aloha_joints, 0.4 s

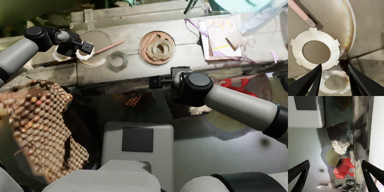R joints -54 72 -75 -141 -7 57 -57, 297 -184 137, -1 1 -100, 100 -1 -1, 89. L joints -46 48 -56 -80 -22 7 -67, 496 267 49, 0 1 -100, -96 26 0, 45. Camera 145 -76 744, 20 3 -98, 1 -100 -3
[-0.807, 0.830, -0.977, -1.392, -0.382, 0.114, -1.177, 0.50, -0.935, 1.263, -1.315, -2.463, -0.123, 1.002, -0.997, 0.99]

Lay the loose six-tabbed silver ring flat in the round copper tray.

[-0.781, 0.807, -0.972, -1.363, -0.404, 0.106, -1.150, 0.51, -0.935, 1.263, -1.315, -2.463, -0.123, 1.002, -0.997, 0.99]
